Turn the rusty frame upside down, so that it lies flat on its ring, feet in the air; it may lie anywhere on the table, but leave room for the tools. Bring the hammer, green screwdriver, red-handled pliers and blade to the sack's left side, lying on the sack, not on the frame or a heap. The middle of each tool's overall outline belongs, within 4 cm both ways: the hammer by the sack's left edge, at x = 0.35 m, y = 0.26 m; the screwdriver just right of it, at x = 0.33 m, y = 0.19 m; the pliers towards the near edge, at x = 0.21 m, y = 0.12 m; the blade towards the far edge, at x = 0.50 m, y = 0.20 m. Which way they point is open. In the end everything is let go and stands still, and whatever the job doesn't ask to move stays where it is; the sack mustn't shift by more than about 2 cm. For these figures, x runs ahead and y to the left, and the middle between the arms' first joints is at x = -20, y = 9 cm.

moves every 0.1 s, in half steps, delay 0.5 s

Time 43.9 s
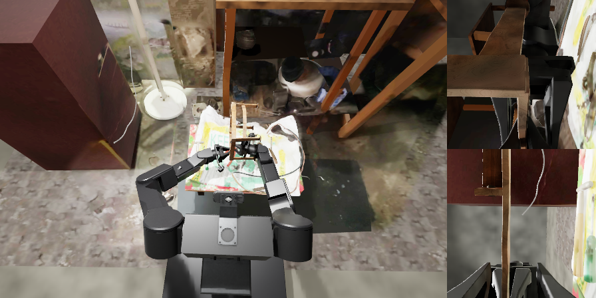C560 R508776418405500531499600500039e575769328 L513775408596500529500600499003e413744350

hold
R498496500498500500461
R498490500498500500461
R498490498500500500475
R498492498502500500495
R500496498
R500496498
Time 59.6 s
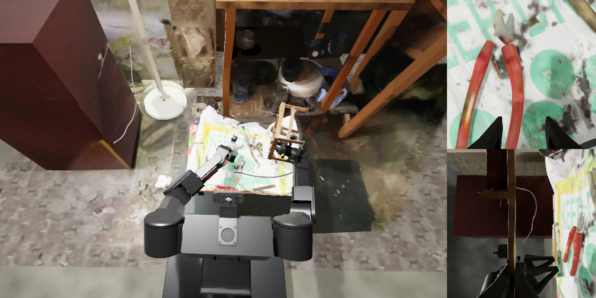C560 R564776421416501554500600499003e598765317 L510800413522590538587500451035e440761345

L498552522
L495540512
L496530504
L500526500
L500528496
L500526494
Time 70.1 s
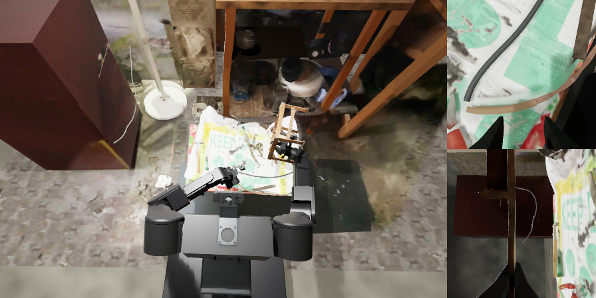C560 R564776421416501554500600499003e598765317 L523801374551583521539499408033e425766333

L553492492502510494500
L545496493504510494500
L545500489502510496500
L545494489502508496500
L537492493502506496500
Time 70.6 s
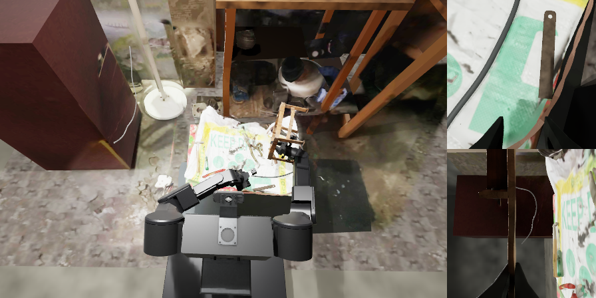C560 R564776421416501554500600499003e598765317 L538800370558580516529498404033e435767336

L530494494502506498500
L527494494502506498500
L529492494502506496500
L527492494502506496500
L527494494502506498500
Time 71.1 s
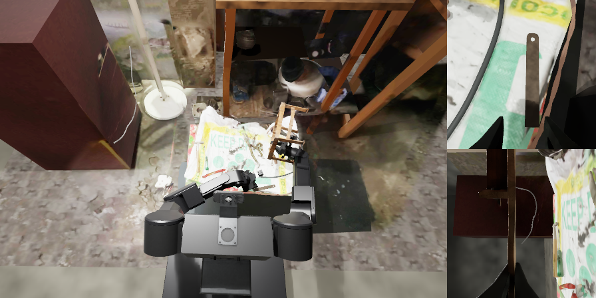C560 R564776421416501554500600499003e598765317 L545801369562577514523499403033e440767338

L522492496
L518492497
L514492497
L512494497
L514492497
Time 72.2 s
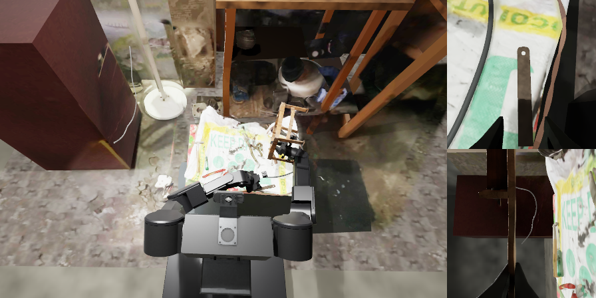C560 R564776421416501554500600499003e598765317 L550800368563576512519499402033e444766339

L526540508500506506500
L527548512497504510500
L520532507498504506500
L506530506
L498530504
L496530498
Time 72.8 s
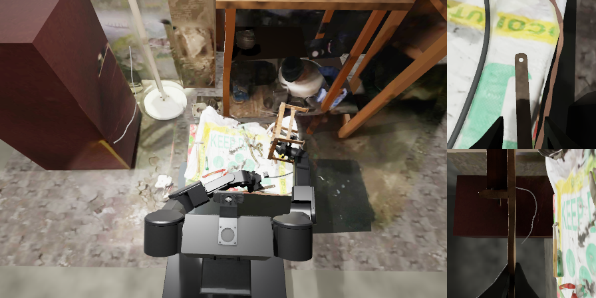C560 R564776421416501554500600499003e598765317 L553803368563577511516500401033e447766340

L498524496
L501520492
L503522492
L503522490
L501522490
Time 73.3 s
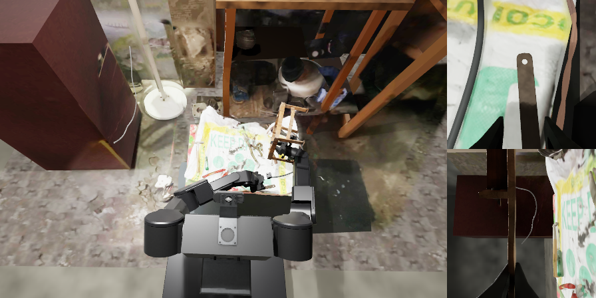C560 R564776421416501554500600499003e598765317 L555810370561578510515501401033e452764342

L501518490
L501512492
L501510490
L499510492
L497510492
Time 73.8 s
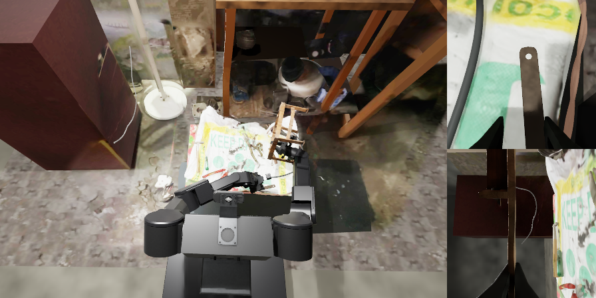C560 R564776421416501554500600499003e598765317 L555813371561578510514501401033e452764342

L497510492
L499510492
L499510492
L499508492
L499508492
L499508492
L496508494
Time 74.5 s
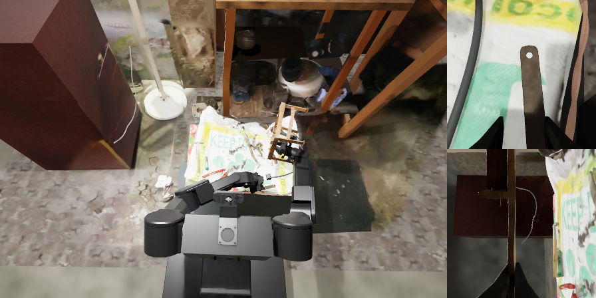C560 R564776421416501554500600499003e598765317 L556814371562578510514501401033e453765342

L496506494
L496508494
L496492494
L496476496
L503476490
L505480492
L504480496
L504480504
L501486508
L501492508
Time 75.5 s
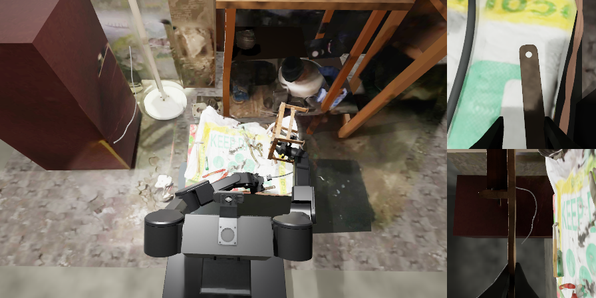C560 R564776421416501554500600499003e598765317 L555814369560580509513501401033e453765342

L499500508
L499504508
L497510508
L497504508
L495504508
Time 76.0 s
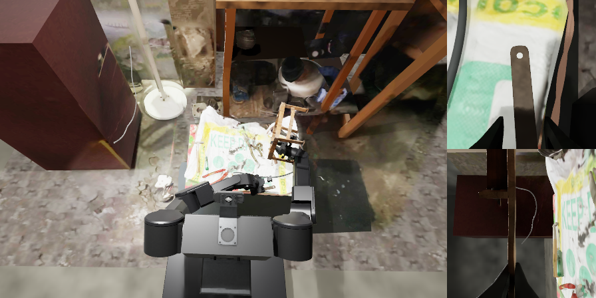C560 R564776421416501554500600499003e598765317 L556813367561579508514500401033e453766341

L495504508
L495502508
L495502508
L495502508
L495502508
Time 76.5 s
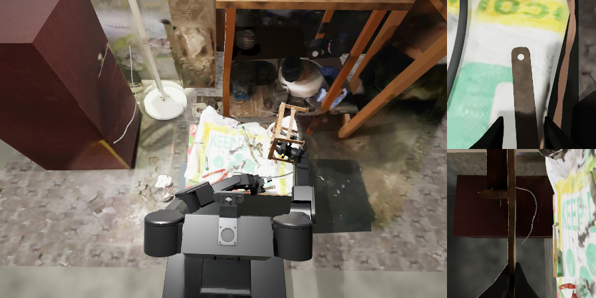C560 R564776421416501554500600499003e598765317 L556814368562578508514500401033e453766341

L495502508
L495502508
L498500506
L498498506
L498498506
L498498506
L498498506
L500498506
L500498506
L500498506
L498498506
L500498506
L500498504
L498498504
hold
L500498502500498500467
L500500500500500500467
L500500498500500498480
L500498498500500498484
L502498498500500500484
L502498498500500500484
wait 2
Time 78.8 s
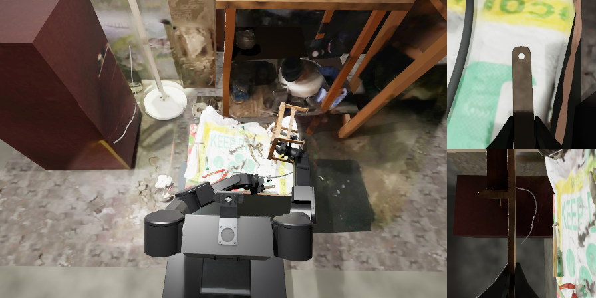C560 R564776421416501554500600499003e598765317 L556814369561578509515500401017e453766341

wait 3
L500474498
L500450498
L491432515502494494490
L477424536503488490490
L467432544503488492490
L458458553505484492490
L457470563505480492490
L447480570504478494490
L462484551504486494490
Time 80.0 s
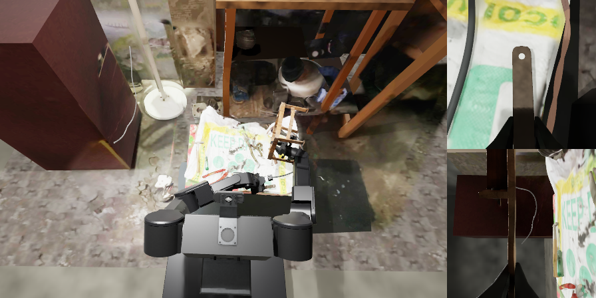C560 R564776421416501554500600499003e598765317 L554806369560579511517500401017e450766341

R496502504501496490498 L462484549504486494490
R492504505499494480498 L458482555504482494490
R489502509500492474498 L445482568506478494490
R496496506501496482498 L456488551504484496490
R497494508501496482498 L460488549504484496490
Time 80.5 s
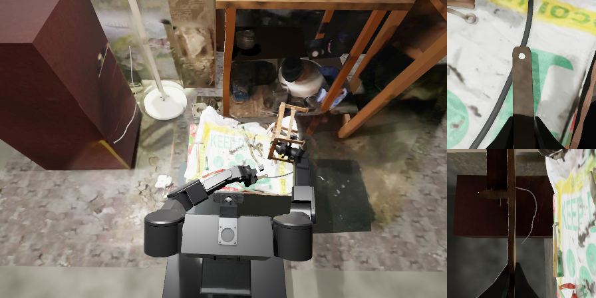C560 R564776421416501554500600499003e598764317 L543803380560578521531502405017e442765341

R496498506502494478498 L458486557504482494490
R491498509502492474498 L443488570504478494490
R493494508501494482498 L450496555504482498490
R497494508501496482498 L452496553502482498490
R497498508502496478498 L452492559504480496490
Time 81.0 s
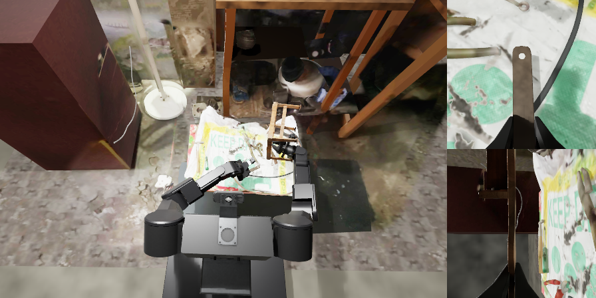C560 R562777422415514550515599498003e599762320 L535802390559575530543503410017e437765340

R495500508500494474498 L439492570504476496490
R493494508501494482498 L448496554502482498490
R493492508503494482498 L450494555504484498490
R497498508502494478498 L451486565506480496490
R495498508500494474498 L436486576504476496490e490494503
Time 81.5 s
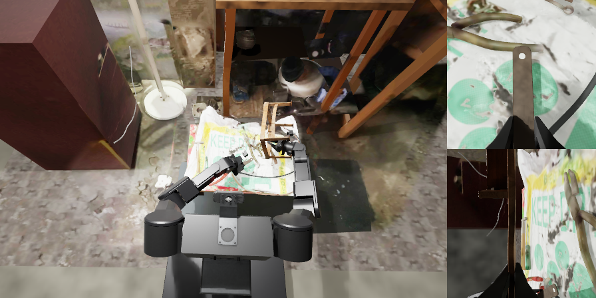C560 R561779423417530546533594499003e601759323 L526801401557572541556503417017e433764339

R495494508501496482498 L448486560504482498490
R493490508503494482498 L450486561504482496490
R495498510502494478498 L449486563506482496490
R495498510502494474498 L436486576506476496490
R495494508501496484498 L450482561504482498490
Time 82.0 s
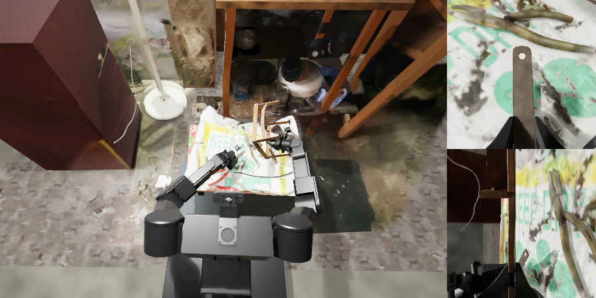C560 R559781424421546541550586500003e603755326 L515802412551570550568503427017e430764339

R495494508501496484498 L450484559504482498490
R497498508500496478498 L447484564506480496490
R493498510502494474498 L437484574504476494490
R493492508503494484498 L454482557504482496490
R493494508501494484498 L456482557504482496490
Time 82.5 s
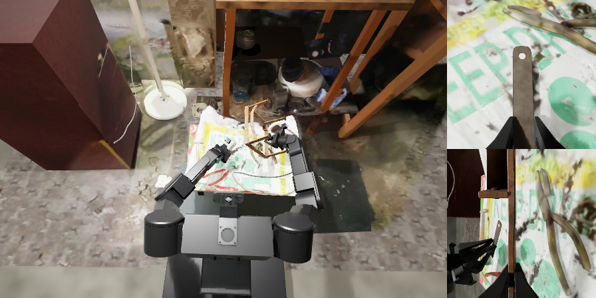C560 R557781426428558538564577503003e603752330 L505802424545568558577503437017e429763340

R495500510500496478498 L454484561504482494490
R491500509500494474498 L441482574504476494490
R489494507501494484498 L462480555504484494490
R487494509503494486498 L468480552504484494490
R487498509501494480498 L464484558505482492490
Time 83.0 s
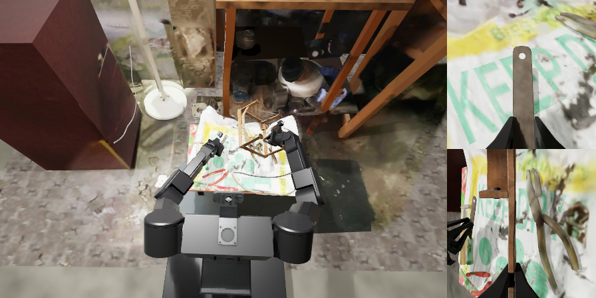C560 R556782427437569535576565506003e603748334 L494802434537565566585504448017e429761342

R483500509500494476498 L453482569505478492490
R479496509501494486498 L462480553502482494490
R477494510501494486498 L466482552502484494490
R485498509501494480498 L464486556505482492490
R483500511500494478498 L455484563503478492490
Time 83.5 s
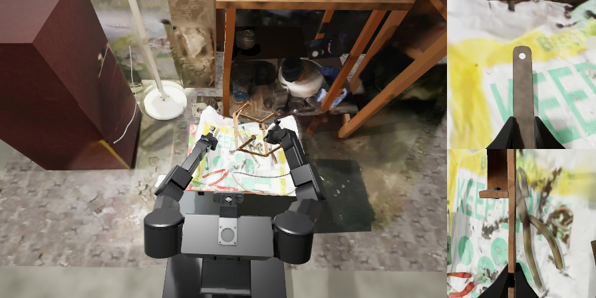C560 R557783429451581532587549508003e603745338 L483802446528563573592503461017e430757346

R483498509501494484498 L464480552502482494490
R481498511501496484498 L484502529500490496490
R489502509499496482498 L501520512
R487502507499496484498 L506528504
R489500509501496488498 L505516508
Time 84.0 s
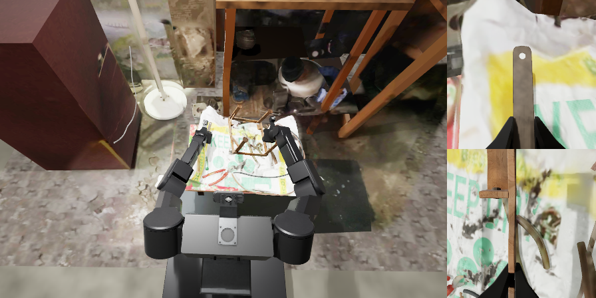C560 R555784430464588530593534513003e600741342 L472801458519560578597501475017e433753351

R491500507499498490498e495478518 L505502514
R496500506499500492498e497478516 L505492516
R495498508501498488498 L507492515
R497500510501498484498 L507496513
R495502510501496482498 L507498511
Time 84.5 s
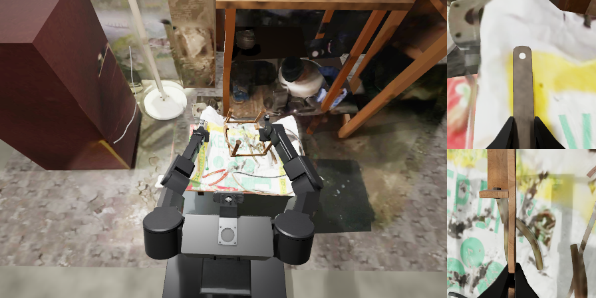C560 R552784431475592529596521517003e598738347 L469808460516561578598501480017e437750355

R487502511499496484498 L507498511
R489500509499498488498 L507496511
R493500508500500494498 L506496506
R502498504e499488508 L506496504
R504500504e502488506 L506494504
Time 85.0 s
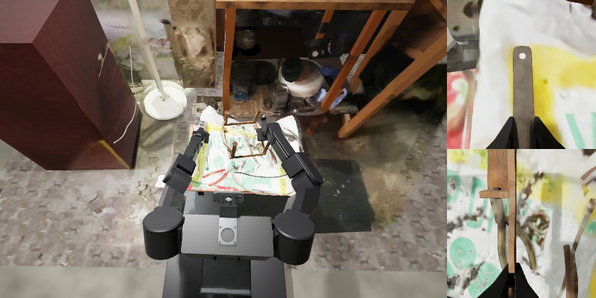C560 R552785432485595528598510520003e596735350 L469810461515560578598501480017e439748357

R504496504 L506496504
R508496507 L506494504
R508496505 L504496502
R506498504 L504494504
R506498502 L504494504
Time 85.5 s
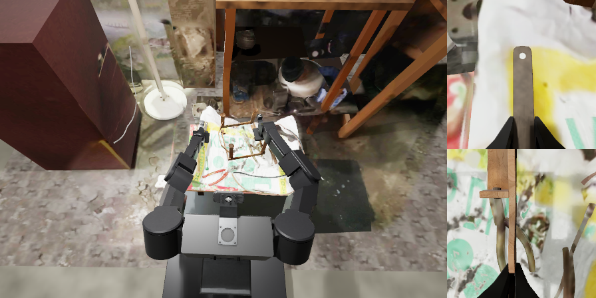C560 R549785433489596527597505522003e594733352 L469810462516559579598501480017e441746358

R504498502 L504494502
L502496502
L502496502
L500496502
L502496502
